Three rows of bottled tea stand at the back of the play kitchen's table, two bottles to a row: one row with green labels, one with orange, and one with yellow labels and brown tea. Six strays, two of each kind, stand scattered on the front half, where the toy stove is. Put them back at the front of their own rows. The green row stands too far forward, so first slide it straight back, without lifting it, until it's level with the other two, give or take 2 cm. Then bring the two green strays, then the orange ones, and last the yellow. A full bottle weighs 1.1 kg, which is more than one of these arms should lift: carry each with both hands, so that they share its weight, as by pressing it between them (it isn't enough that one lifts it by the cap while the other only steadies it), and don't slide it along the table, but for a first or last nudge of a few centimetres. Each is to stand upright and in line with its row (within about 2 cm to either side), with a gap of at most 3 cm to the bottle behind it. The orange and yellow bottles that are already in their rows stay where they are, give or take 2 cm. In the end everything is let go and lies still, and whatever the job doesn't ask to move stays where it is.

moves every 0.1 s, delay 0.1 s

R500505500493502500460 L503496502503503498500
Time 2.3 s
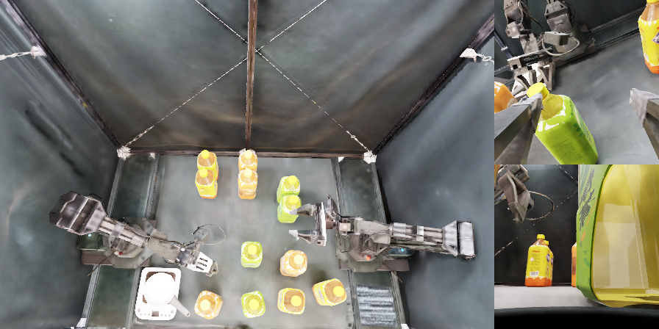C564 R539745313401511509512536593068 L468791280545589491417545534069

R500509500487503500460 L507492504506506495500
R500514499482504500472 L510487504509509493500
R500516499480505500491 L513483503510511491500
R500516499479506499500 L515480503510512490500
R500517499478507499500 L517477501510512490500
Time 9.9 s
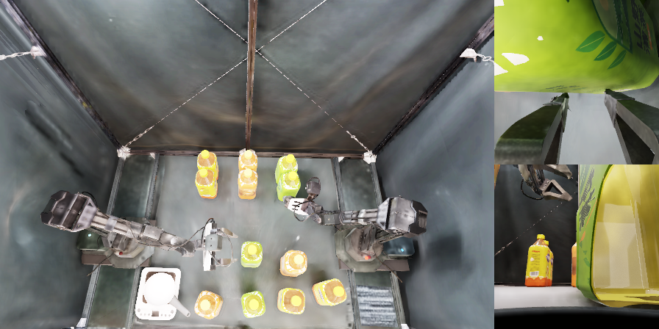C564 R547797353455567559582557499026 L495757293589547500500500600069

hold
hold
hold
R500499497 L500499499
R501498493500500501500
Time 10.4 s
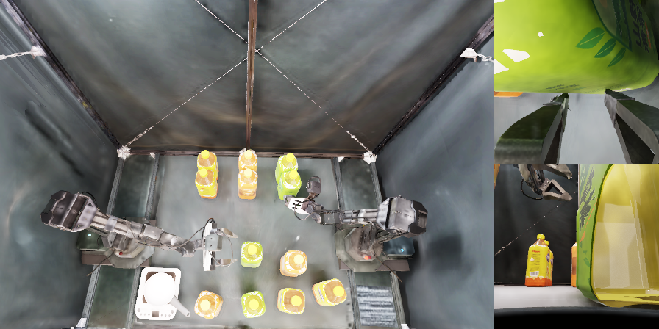C564 R548797354456567560582557498026 L495757293588547500500500600069

R504494488
R508490483
R499489475499490501540 L499500501504498502500
R487490467497481502540 L500500502506494503500
R481491462497476501528 L499500500506494504500
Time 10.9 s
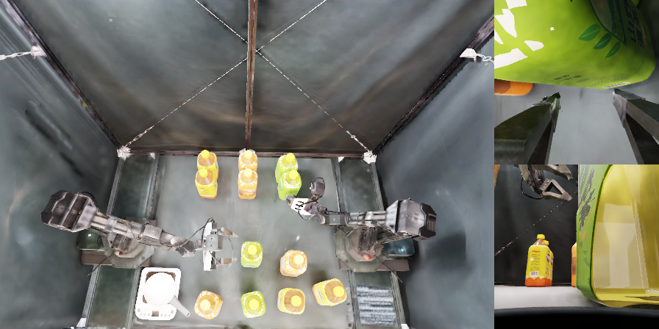C564 R549792351453565559581559499050 L495757294588548503498498600069

R480490461497474500509 L499501499505495504500
R480489460498474499500 L500500500503496505500
R480488460499473499500 L500500500502497505500
R480487462501473498500 L500500499500498505500
R480485463502473498500 L499501498500498505500
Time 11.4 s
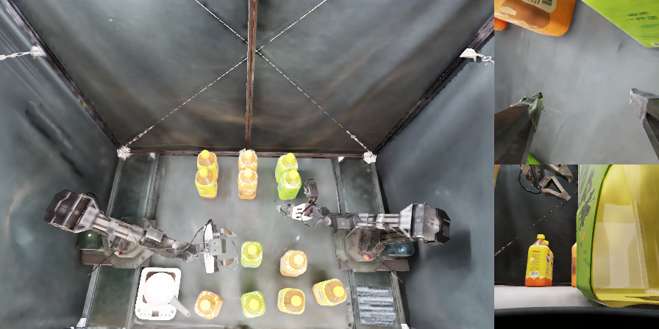C564 R540786337434566537575560527068 L495757294583554513491490599069

R481484463503474497500 L500501497499499504500
R483485462503474495500 L500501497499500504500
R483484461504474495500 L500500498499500504500
R484483462505474495500 L500500499499500504500
R485482463506475495500 L500501499498500505500
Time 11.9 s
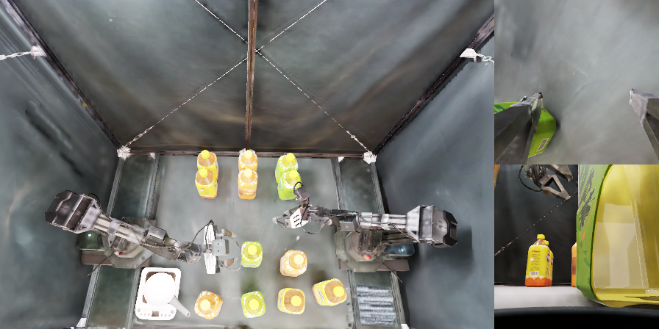C564 R534780326430569518566553554068 L495757293579559512491491599069

R486482463507475494500 L500500500498500504500
R487482464508476494500 L501500502498500504500
R488481465509477494500 L501500502498500504500
R489480465510477494500 L501499501498500504500
R490480465510477494500 L501499501497500504500
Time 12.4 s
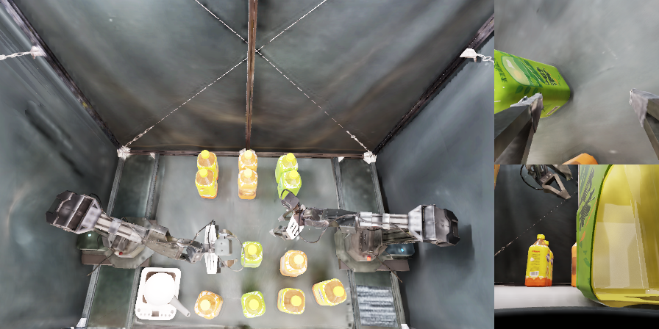C564 R529773315433574505549540578068 L495757293575565510494492599069

R490479466511478494500 L501499500497501504500
R490480466512479494500 L501500502497501504500
R491481465513479493500 L501500502497501504500
R492481465513480493500 L501500501497501504500
R495487474508486495500 L501499501498501502500
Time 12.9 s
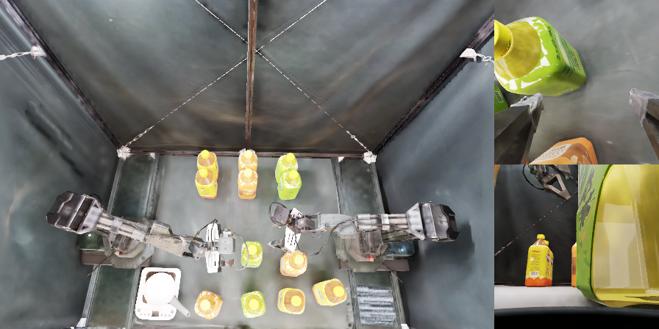C564 R524764304439579500527521594068 L495757292571571505497496600069

R496488476507488497500 L501499501498501502500
R496487478508489497500
R496487476509489497500 L501499502498500502500
R497490478507491497500 L501499502
R498491481505492498500 L501499502498501501500
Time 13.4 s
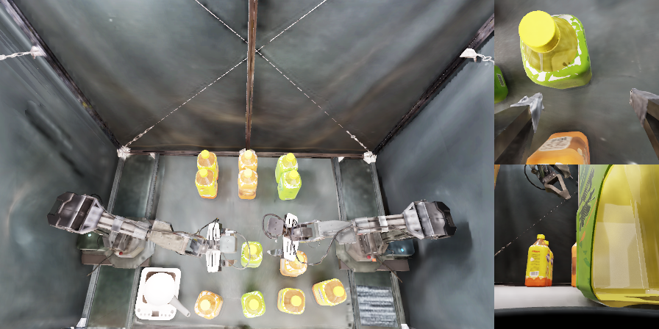C564 R522760299442582501516510598068 L494757292569573503499498600069

R498492483504493498500 L501499501
R498493483504494498500 L502498502
R499493483505494499500 L502498501499500500500
R499492483504494499500 L501499502499500501500
R499492484504494499500 L501499502
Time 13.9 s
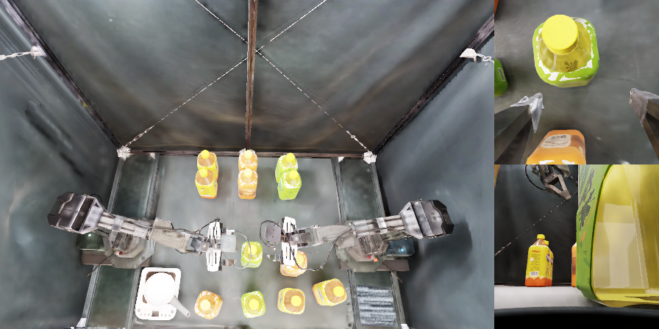C564 R521757296444583503510502600068 L494757292567574500500500600069

R499493486503495499500
R500496488502496499500
R501498489501497499500
R502498489
R501497489500497500500
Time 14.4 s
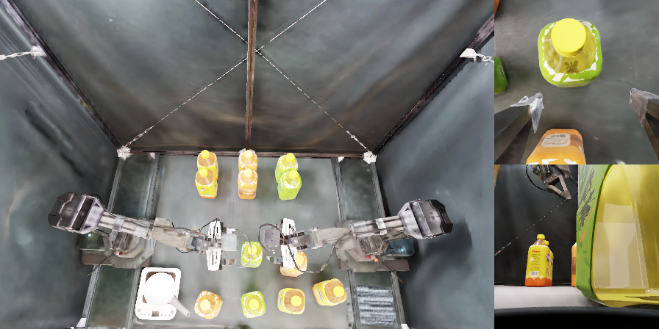C564 R521756294445583504507500600068 L495757292567574500500500600069

R501498491
R501498496
R501500498
hold
hold
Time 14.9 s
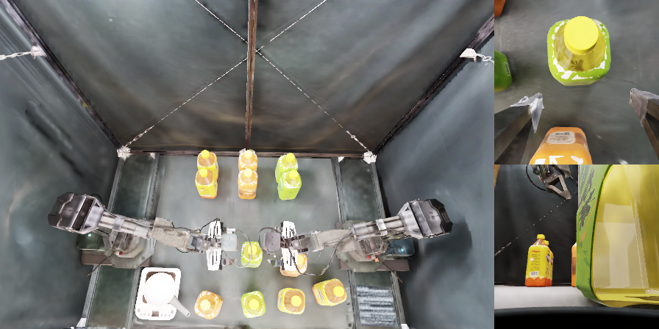C564 R521756292445583503505500600068 L495757292567574500500500600069

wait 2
R498514500 L502514500
R496529501 L503528501
R498536501 L502532501
R498541502 L501535502
R498544503 L501538501
R498539503 L500534501
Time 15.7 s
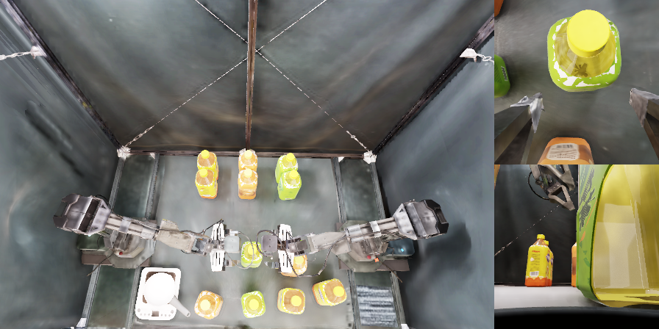C564 R518767291443582502505501600068 L497768292568573500500500600069

R499541503 L500535501
R499543504 L500537501
R501535503 L499531501
R502530504 L498528501
R502530504 L497528501
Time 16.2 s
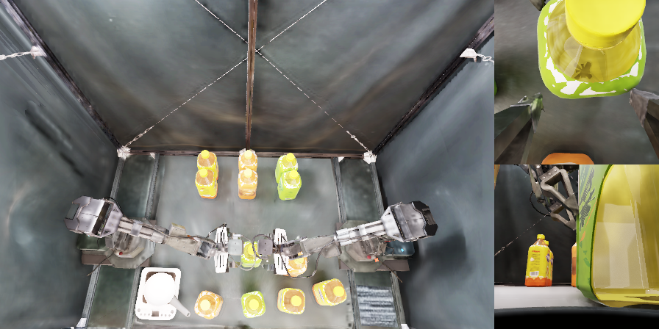C564 R516780291443582502505501600068 L500779293568573500500500600069

R503524504 L496520501
R503517504 L495515501
R504514503 L496511501
R504512503 L495510502
R504510503 L495509502
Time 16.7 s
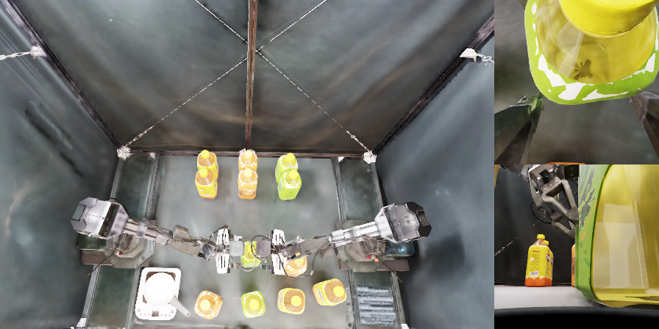C564 R516785292443582503505500600068 L500784292569573500500499600069

R504508502 L495507502
R504507503 L495506502
R503505502 L496504502
R502504503 L498503502
R500500502 L499500502
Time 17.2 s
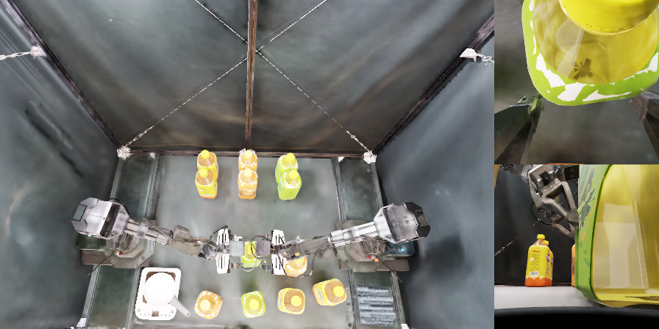C564 R516786292444583503505500600068 L500785292568573500500500600069

R498498502 L501496502
R496495503 L503493501
R495492503 L505490501
R493490502 L505489501
R493488502 L506487502
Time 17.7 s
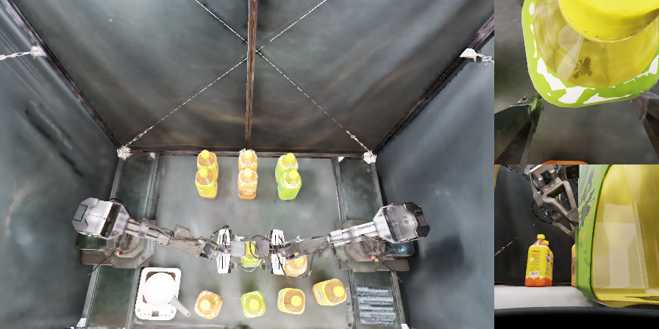C564 R516785292446584503506500600068 L500784292566575500500499600069

R493488501 L506486501
R492487501 L507486502
R491487501500499503500 L508486502499500497500
R491488500500498503500 L508486502499500497500
R492489500501498503500 L508486502499500496500
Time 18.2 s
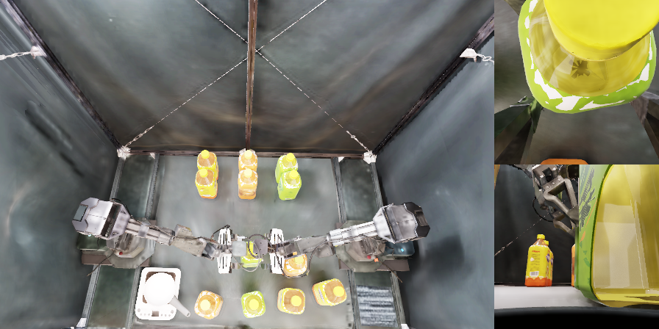C564 R515784293447585503506500600068 L500783292564577500501499600069

R491489500501499503500 L508486502499499496500
R491489500500499504484 L508487502499499496483
R493491500500499503484 L508486502499499496483
R493491499500499503485 L507486501499500495484
R493490499500499504490 L507487501499500496490
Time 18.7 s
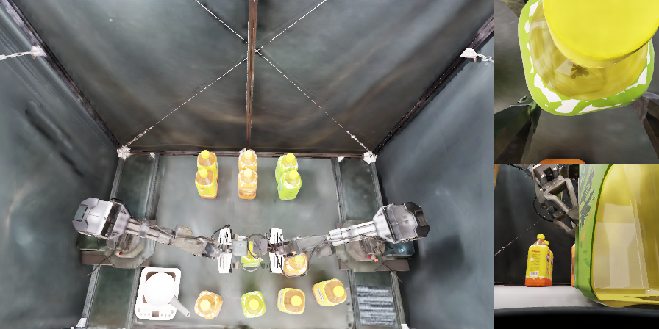C564 R515784293447585503506500600068 L501783292564577500500499600069

R494491499500499503490 L506487501499500496490
R494491499500499503490 L506487501499500496490
R494491499500499503490 L506488501499500496490
R494491499500499503490 L507487502499499496490
R493490499500499504490 L506488502500500496490
R494492499500499503490 L506488502500500496490
R494492499500499503490 L507487501499500496490
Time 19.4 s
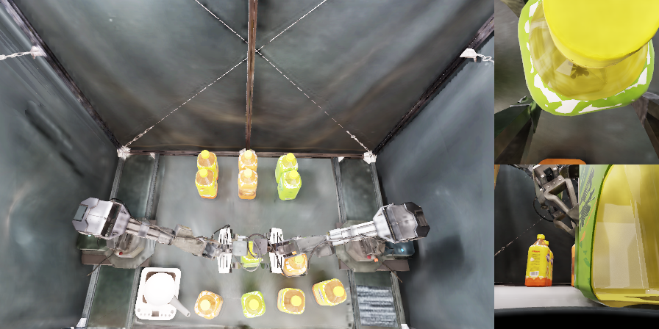C564 R515784293447585503506500600068 L501783292564577500500499600069

R493490499500499504490 L507487501499500496490
R494491498500499503490 L506488501499500496490
R494491499500499503490 L506488501499500496490
R494491498500499503490 L506488501499500496490
R494492499500500503490 L506487501500500496490
R494491499500499503490 L506487501499500496490
R496493499500499504490 L504491500500500496490
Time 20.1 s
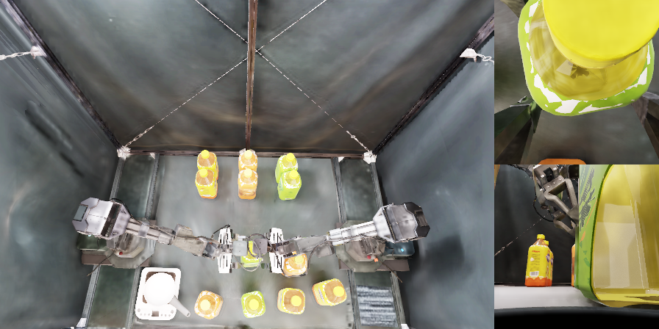C564 R515784293447585503506500600068 L501783292564577500500499600069

R498495499500500504490 L503495499499500496490
R497491499500499504490 L503492499499500495490
R497488499500499503490 L503488500499500496490
R497485499499499503490 L502485500499500497490
R497481499499500503490 L502482500499500497490
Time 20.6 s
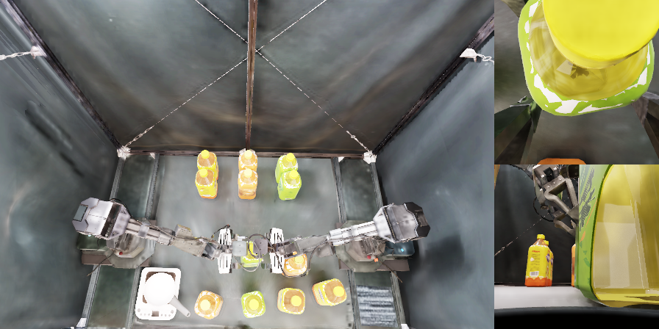C564 R515784293447585503505500600068 L501783292565576500500499600069

R496479500500500503490 L502479500499500497490
R496478500500500503490 L501479500500500497490
R499478506500499504490 L504477506499499497490
R501477512500498504490 L506477511499499497490
R506476524500498504490 L510477524499498497490
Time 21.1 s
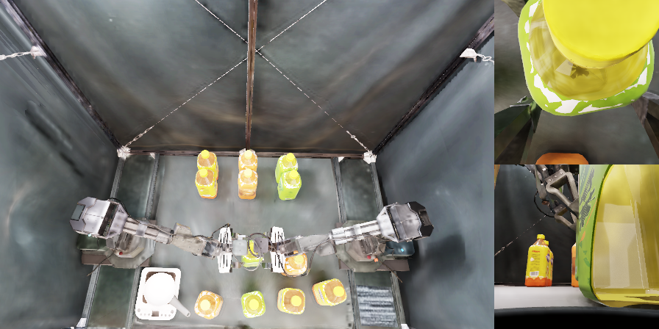C564 R516779294447585502505500600068 L501779294565576500500500600069

R509477533500498505490 L515477533500498497490
R508481527500499505490 L514479528500498496490
R511485526500500505490 L517484527499498497490
R516488527499499505490 L522488527499499497490
R518491531499499505490 L524491531499499497490
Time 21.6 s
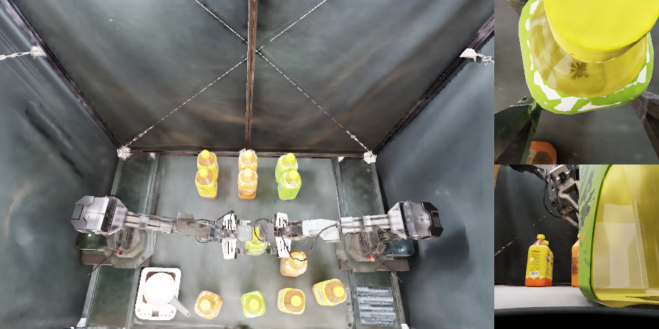C564 R520775305446584502502500600068 L506774305565576502499499600069

R521494531500500505490 L527494531
R525497528499501505490 L530496528
R524498524499502505490 L530497524
R525499524499502505490 L531498524499501498490
R527499523499503505490 L533498522
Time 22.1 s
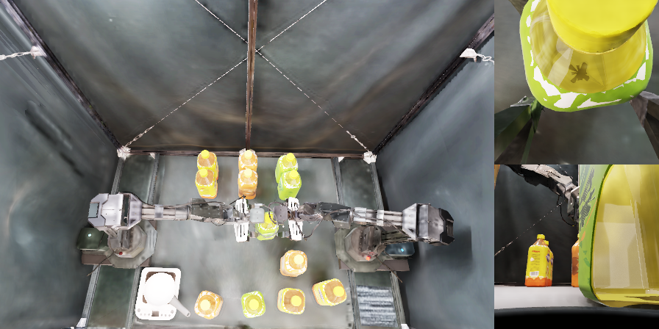C564 R531775320443582502502499600068 L517775319566575502499499600069

R526500521499503505490 L532497522499501498490
R526500520499503505490 L532498521498501498490
R526502520498503505490 L532500520498502498490
R518501514499503504490 L525497514498501498490
R514500511499503504490 L521497511498501498490
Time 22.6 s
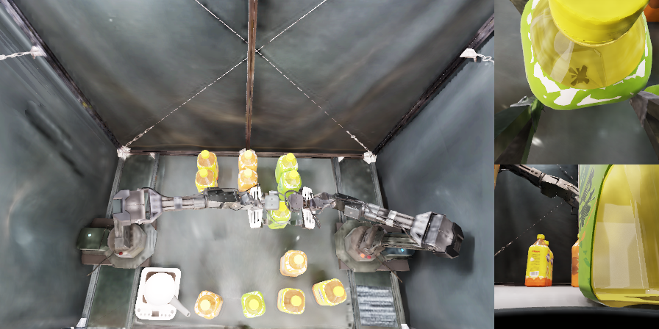C564 R545777332440580505505498600068 L530777332566575500503497600069

R513500508498502504490 L519497508497501498490
R513500509498502504490 L519496508497501498490
R507499504498501503490 L513494503497500498490
R504498502498501503490 L511495500497500498490
R504498501497501503490 L510495500497499498490
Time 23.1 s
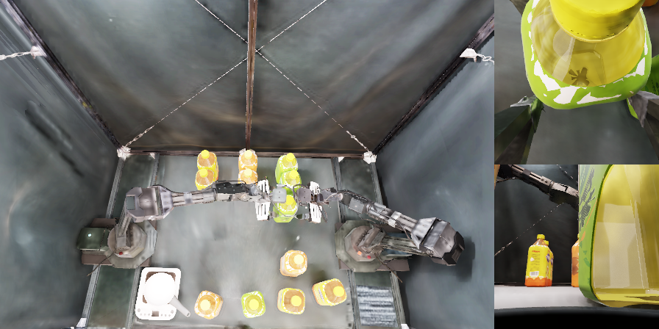C564 R550778337439579507508498600068 L536778337565576499505497600069

R504498502498501503490 L511494500497500498490
R503498501498501503490 L510494499497500498490
R501498498498501503490 L507494497497499498490
R500498498497500503490 L507494496497499498490
R501498499497500503490 L507494497497499498490
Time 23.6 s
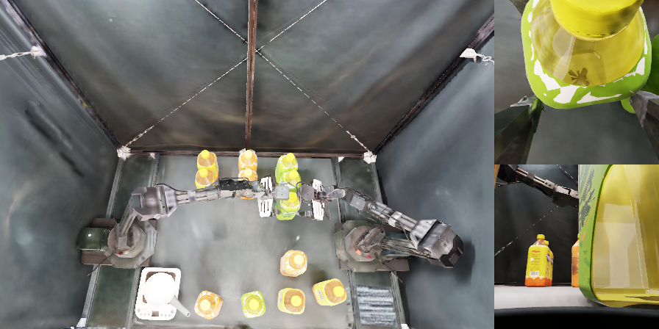C564 R553779340438578507508497600068 L538778340566575498506497600069

R502498500497501503490 L508494499497499498490
R500499498497501503490 L506494496497500498490
R498499496497501502490 L505494494497500498490
R497499494497501502490 L503495492496499499490
R497499494497500502490 L503494492497499499490
